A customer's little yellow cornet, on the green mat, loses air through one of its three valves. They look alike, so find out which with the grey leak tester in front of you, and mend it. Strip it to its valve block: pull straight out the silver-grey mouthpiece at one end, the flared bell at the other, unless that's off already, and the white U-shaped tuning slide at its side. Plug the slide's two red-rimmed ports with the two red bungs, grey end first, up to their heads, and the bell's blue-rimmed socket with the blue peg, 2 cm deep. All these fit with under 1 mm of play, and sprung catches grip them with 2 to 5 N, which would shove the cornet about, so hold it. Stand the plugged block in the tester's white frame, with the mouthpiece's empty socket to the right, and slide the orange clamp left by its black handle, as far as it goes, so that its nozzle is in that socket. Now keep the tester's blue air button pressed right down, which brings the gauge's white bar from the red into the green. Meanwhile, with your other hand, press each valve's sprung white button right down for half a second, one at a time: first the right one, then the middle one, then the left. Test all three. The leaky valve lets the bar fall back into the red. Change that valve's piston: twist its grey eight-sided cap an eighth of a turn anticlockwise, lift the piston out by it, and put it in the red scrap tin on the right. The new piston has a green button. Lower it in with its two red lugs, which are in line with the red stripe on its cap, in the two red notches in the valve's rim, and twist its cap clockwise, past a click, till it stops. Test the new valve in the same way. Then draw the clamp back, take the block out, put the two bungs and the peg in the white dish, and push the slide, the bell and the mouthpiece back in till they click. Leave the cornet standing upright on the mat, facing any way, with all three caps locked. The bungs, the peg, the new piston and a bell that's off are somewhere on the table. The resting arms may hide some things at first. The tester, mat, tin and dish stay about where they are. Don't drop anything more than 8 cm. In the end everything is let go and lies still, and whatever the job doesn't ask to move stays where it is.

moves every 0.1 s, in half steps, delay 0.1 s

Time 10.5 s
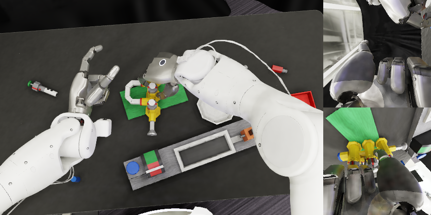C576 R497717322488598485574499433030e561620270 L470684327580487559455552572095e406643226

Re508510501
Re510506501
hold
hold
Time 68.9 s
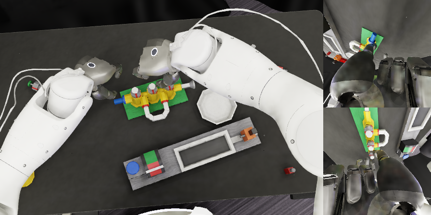C576 R497695322497600497585501448024e569608269 L466712325511599499510500600042e415651231

hold
R506504499498502500500e506500501
R521512490498508502500e522496498
R538520475498518504500e545488494
R553522465495524506500e559482489
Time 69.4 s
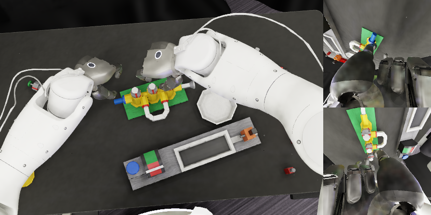C576 R502698319496600496582501442024e574606268 L466712325511599499510500600042e415651231

R559522451493528505500e568482484
R557520441491532507500e572484480
R552514436491532507500e568486476
R542508437492528505500e560488475
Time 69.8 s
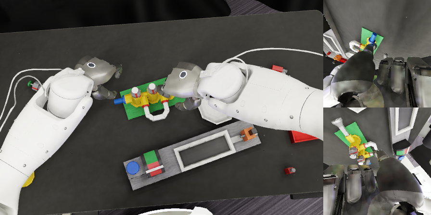C576 R514702306489599491566500425024e588603264 L466712325511599499510500600042e415651231

R529504448493522505500e548492480
R517500467496514504500e529496487
R507498489e510498495
hold
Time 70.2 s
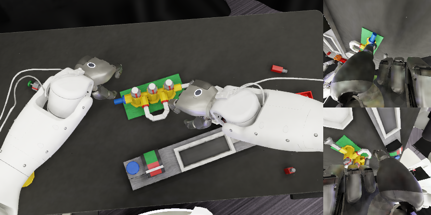C576 R518702298486598489558499418024e595602261 L466712325511599499510500600042e415650231

hold
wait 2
L500470500
L500440500
L498430504
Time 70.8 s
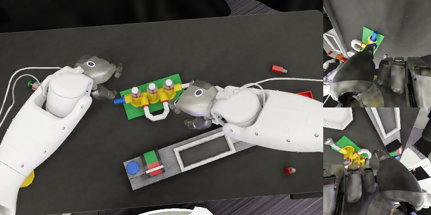C576 R518702298486598489557499418024e595602261 L466706325511599499510500599042e414649231

L498432502
L500462502
L500492502
hold
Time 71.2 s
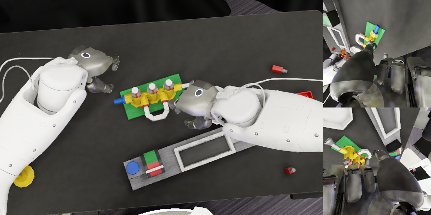C576 R518702298486598489557499418024e595602261 L466697325511599499510500599042e413646232

hold
L514502501500504498500e506502505
L548506504500518496500e523506518
L586508504501534494500e543510534
L609510498501544494500e557510541
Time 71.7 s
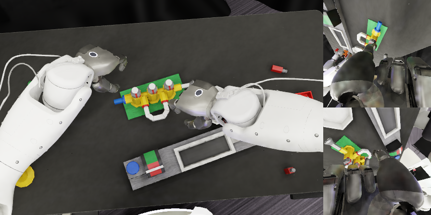C576 R518702298486598489557499418024e595602261 L476699326513599497524500597042e417647235

L607510489498546496500e561506539
L590508484498540498500e553504533
L555506487498526500500e534502519
L521502494500510500500e513500507
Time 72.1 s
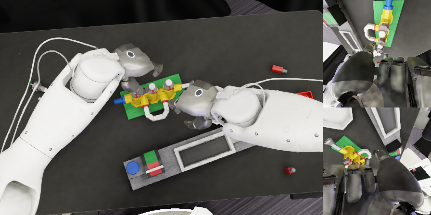C576 R518702298486598489557499418024e595602261 L494701323513599492550500587042e427648242

L504498500
hold
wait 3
L498534498e508508499
L495598493e520526496
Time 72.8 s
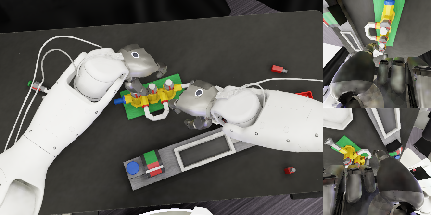C576 R518702298486598489557499418024e595602261 L495704324514599493551499586042e429649242

L495608488498502502500e525528494
L499550490e514512499
L502506498
hold
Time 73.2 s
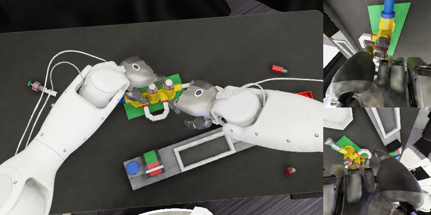C576 R518702298486598489557499418024e595602261 L494717322513599492551501586042e432652241

hold
hold
L500500500500500500460
L500500500500500500460
L500500500500500500474
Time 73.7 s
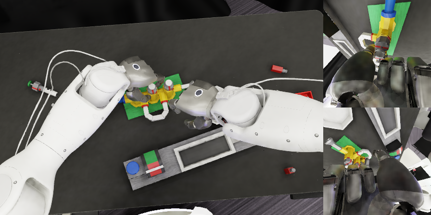C576 R518702298486598489557499418024e595602261 L494717322513599492551501586030e432652241

L500500500500500500474
L500500500500500500474
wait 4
L500494500
L500488500
L502492504
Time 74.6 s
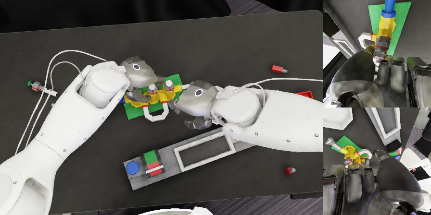C576 R518702298486598489557499418024e595602261 L494717322513599491551501586030e431652242

L503498506502498498490e495484510
L505498507e495482510
L503498508502496498490
L507500507
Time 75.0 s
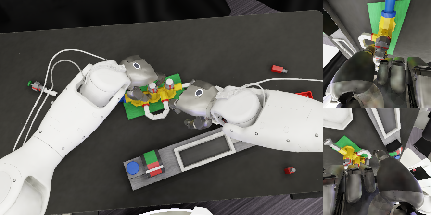C576 R518702298486598489557499418024e595602261 L495716323514599493550500587030e431650243

L506500505500498498490
hold
hold
hold
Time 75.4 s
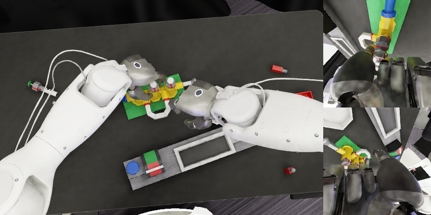C576 R518702298486598489557499418024e595602262 L495716323514599493549499587030e432650243

hold
R501506508498502502500e498504502
R510518527496510504500e487510509
R516532550492520503500e477518514
R520540570490528505500e466526519
R521538582493530509500e462530521
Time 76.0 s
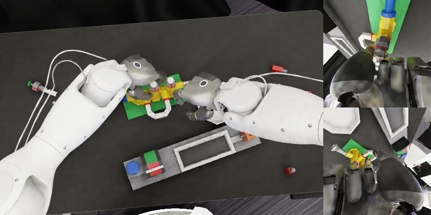C576 R521708310480597486544496410024e591606264 L495716323514599493549499587030e432650243

R519532586497528510500e462532519
R513524579501524510500e465532515
R509514563503518508500e471524511
R505506539501510506500e483514507
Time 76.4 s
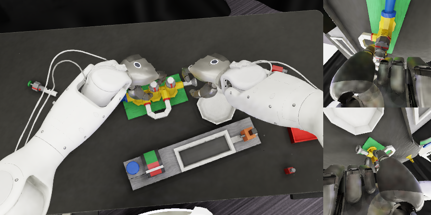C576 R525713327470595491526499404024e584611267 L495716323514599493549499587030e432650243

R501502514e494506501
hold
hold
hold
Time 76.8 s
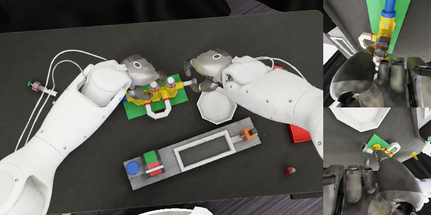C576 R525713329469595491525499403024e582615268 L495716323514599493549499587030e432650243

hold
R494522501e492518503
R486560503e479552506
R484564499500498500500e480558504
R492532495e492528501
R498504498
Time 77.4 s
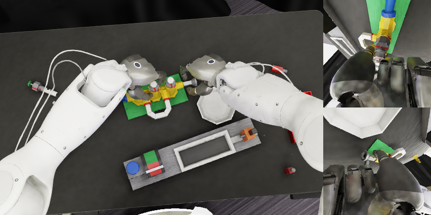C576 R523724329469595491526499403024e579621269 L495716323514599493549499587030e432650243

R498498500
hold
hold
R500500502500500500476
R500500502500500500476
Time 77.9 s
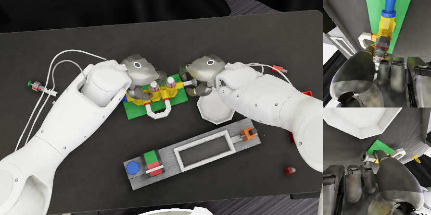C576 R523723329469595492526500403009e579622269 L495716323515599493549499587030e432650243

R500500498500500500494
R500500498500500500494
R500500500500500500494
hold
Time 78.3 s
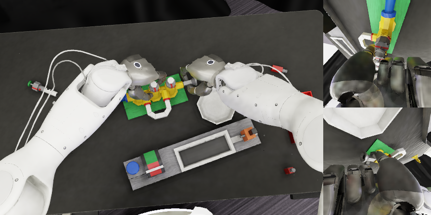C576 R523723329469595492526500403009e579622269 L495716323515599493549499587030e432650243

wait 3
R506500503
R512500503
R514500503
R514502505
R514502505
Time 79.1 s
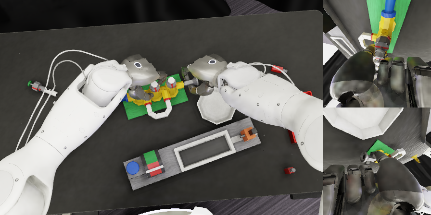C576 R525723330469595492526500403009e580622268 L496716323515599493549499587030e432650243

R510500503
R510500503
R510500503
R510500503
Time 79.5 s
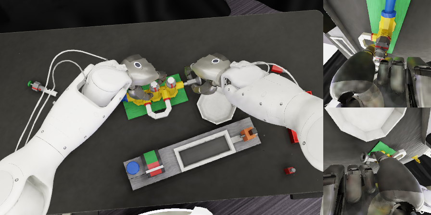C576 R526723330469595491526500403009e581622268 L495716323515599493549499587030e432650243

R508500503
R508502503
R508502503
R510500501
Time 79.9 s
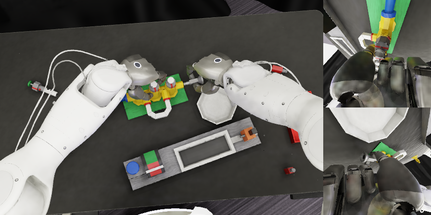C576 R528723331469595491526500403009e582622268 L495716323515599493549499587030e432650243

R510500503
R508500503
R508500503
R506500503
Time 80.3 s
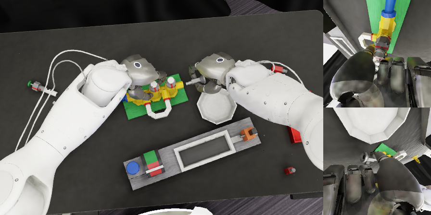C576 R529723331469595491526500403009e582622268 L495716323515599493549499587030e432650243

hold
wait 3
R502470500
R502440500
R500460504
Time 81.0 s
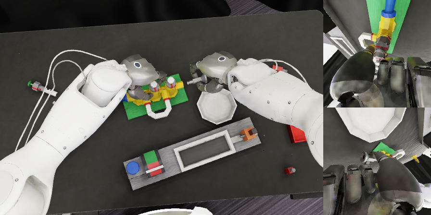C576 R530717331469595491526500403009e584619268 L495716323515599493549499587030e432650243

R500492502
hold
hold
R502504504e496502502
R503512516501502494494e486512505
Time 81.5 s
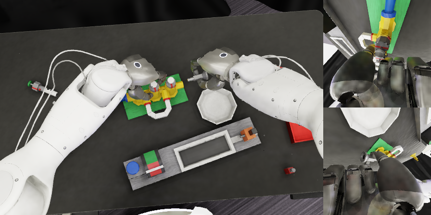C576 R530716332469595492525500403009e583617268 L495716323515599493549499587030e432650243

R501522532501504490494e475524506
R500528544501508490494e465536507
R496532548501510488494e457544506
R490532547503510488494e453548504
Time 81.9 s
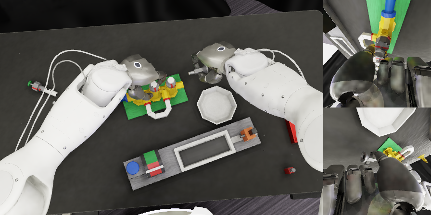C576 R531722341477597494520499402009e577624269 L495716323515599493549499587030e432650243

R486528543503510490494e452552500
R481524538501510490494e452552496
R477520532501508494494e455550492
R478516522502508496494e461542491
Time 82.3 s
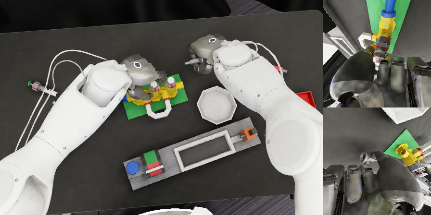C576 R528727350484599497512499401009e567634268 L495716323515599493549499587030e432650243

R481510512500506496494e473528492
R487506507e482518494
R496502502e494506497
hold
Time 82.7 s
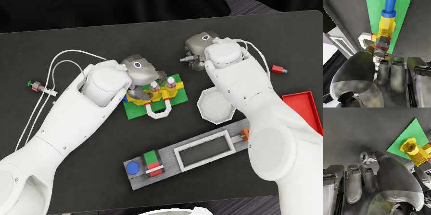C576 R525729352485599498509499400009e563639267 L495716323515599493549499587030e432650243

hold
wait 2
R498502502
R500506502
R498510498
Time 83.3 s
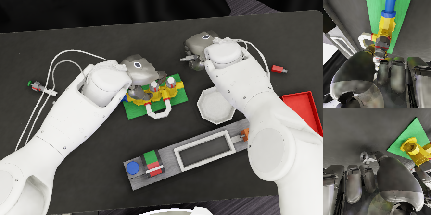C576 R525729352485599498509499400009e562640267 L495716323515599493549499587030e432650243

R498508498
R498508498
R498508498
R498506498
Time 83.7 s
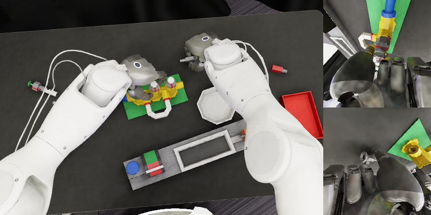C576 R525731352485599498509499400009e561643266 L495716323515599493549499587030e432650243

R498504500
R498504498
R498506498
R500504500
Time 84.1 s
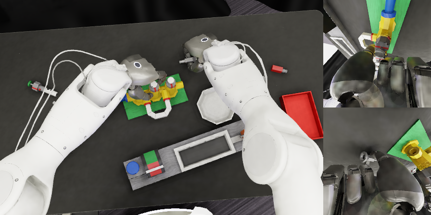C576 R525732352486599498509500400009e560644265 L495716323515599493549499587030e432650243

R498504498
hold
hold
hold
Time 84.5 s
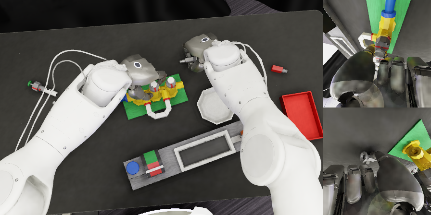C576 R525732352485599498509499400009e560645265 L495716323515599493549499587030e432650243

hold
R500500498500500500515
R500500498500500500515
R502500502502502500509
hold
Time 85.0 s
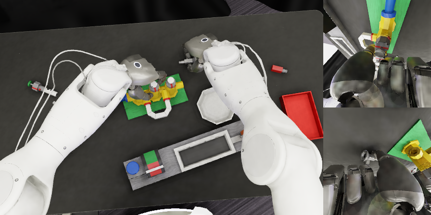C576 R525732352485599498509500400018e561644265 L495716323515599493549499587030e432650243

hold
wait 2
R500480498
R500460498
R503450506500500500540
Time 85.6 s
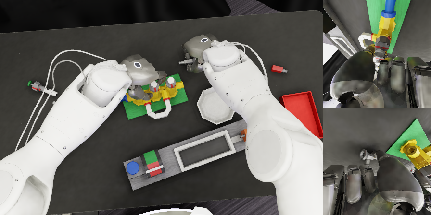C576 R525730351485599498509499400018e562640267 L495716323515599493549499587030e432650243

R502454502500500500540
R502474500500500500540
R502494500500500500526
R500502498500500500512
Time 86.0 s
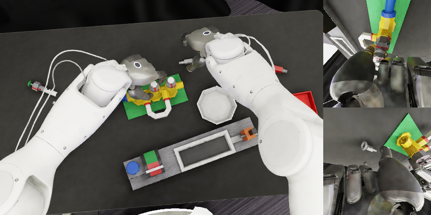C576 R525722352485599498509499400078e565631269 L495716323515599493549499587030e432650243

hold
hold
hold
hold
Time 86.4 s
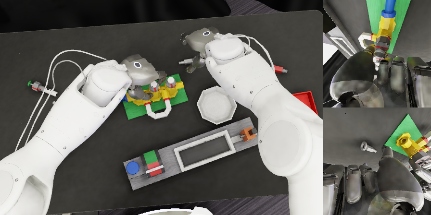C576 R525723352485599498509499400079e565632269 L495716323515599493549499587030e431650243

hold
L500470500
L500440500
L498462502
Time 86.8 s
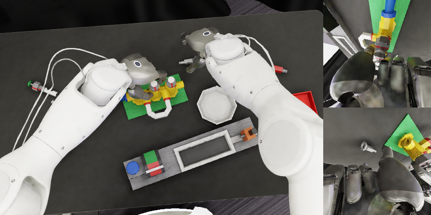C576 R525723352485599498509499400079e565631269 L496710323514599493549499587030e430649243

L498494500
hold
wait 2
L506498501e500498500
L516492503504498498490e500492504
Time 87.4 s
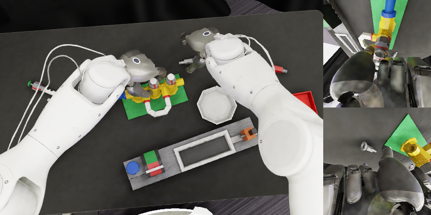C576 R525723352485599498509499400079e565631269 L496709323514599493549499587030e429647243

L530484505507496495490e497482508
L536482503507494493490e499474514
L538482503507492493490e499466516
L534486501505488494490e499462516
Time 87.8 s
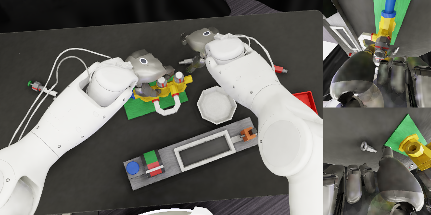C576 R525723352485599498509499400079e565631269 L503706324520598498545493589030e429642246

L524492498503482494490e499458516
L508502497500478496490e497454516
L488510499498472500490e499454514
L474516498496468502490e499454512
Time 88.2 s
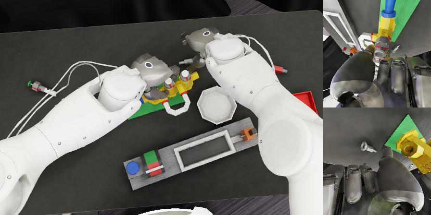C576 R525723352485599498509499400079e565631269 L505706322522597502528492596030e428633249

L460518498494468503490e499458510
L450520500493468507490e497462506
L448518499495472508490e498468504
L458512498495478506490e498476502
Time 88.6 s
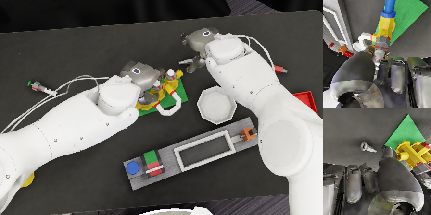C576 R525723352485599498509499400080e565631269 L496711321518598501507497600030e428625250

L474506500498486504490e500486502
L490502501e500494500
hold
hold
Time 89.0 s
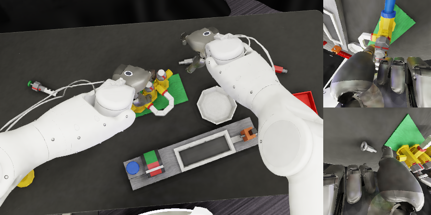C576 R525723352485599498509499400080e565631269 L491712321516599501498499600030e428622251

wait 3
L504500498e502498502
L514500495498498496490e510494505
L525500490497494494490e519486510
L531502487495490493490e529480515
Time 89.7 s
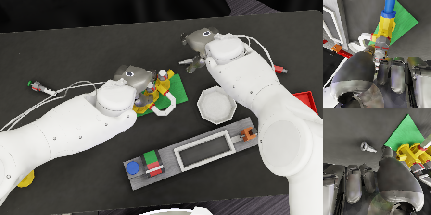C576 R525723352485599498509499400080e565631269 L494712320519598500496500600030e431621252

L531504487495486493490e537476515
L525504488494484495490e543470516
L515506489496480498490e547466516
L503506492498476500490e549464512
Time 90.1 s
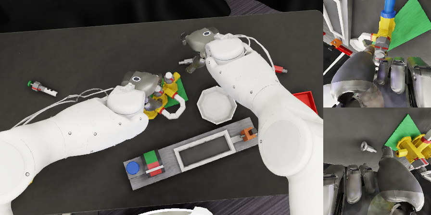C576 R525723352485599498509499400080e565631269 L499713317522597499485505599030e438616255

L490504497498472504490e549464510
L478500504499472506490e550466506
L469498507503472506490e546468504
L463496511505474508490e540472502
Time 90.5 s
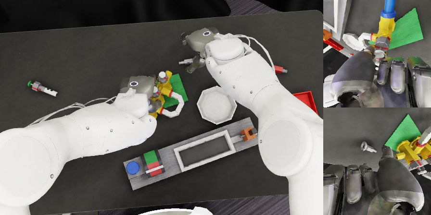C576 R525723352485599498509499400080e565631269 L494714317519598504460504592030e449607257

L465494509505478508490e534476501
L471492509505482507490e526482498
L483494507504490504490e514490499
L496498502e504496500
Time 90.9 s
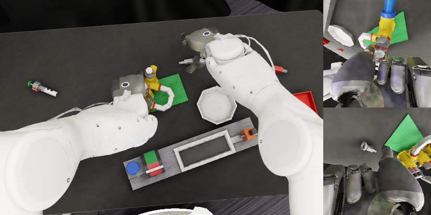C576 R525723352485599498509499400080e565631269 L488713318514599509449499586030e455604257

hold
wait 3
L498504500
L498506500
L500508500
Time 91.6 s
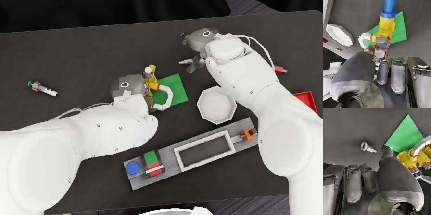C576 R525723352485599498509499400080e565631269 L488713318513599510448498586030e456604257

L502508500
L502508500e516498499
L500506500e518498500
L502506500
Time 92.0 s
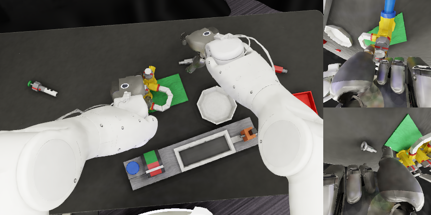C576 R525723352485599498509499400080e565631269 L488715318513599510448499586030e457605257

L500506500
L500508500
L500506500
hold
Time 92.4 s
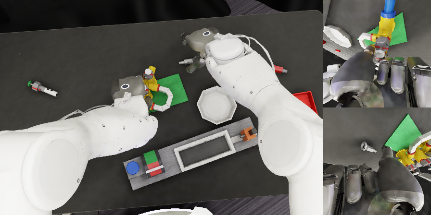C576 R525723352485599498509499400080e566631269 L488716318513599510448498586030e458605257

hold
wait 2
R500470500
R500440500
R502458504
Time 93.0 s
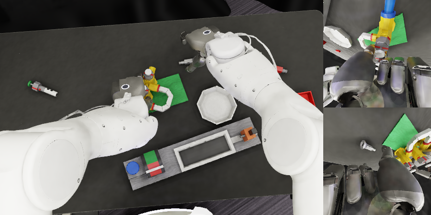C576 R525716352485599498509499400080e567627269 L488716318513599510448498586030e458606257

R502492500
hold
hold
hold
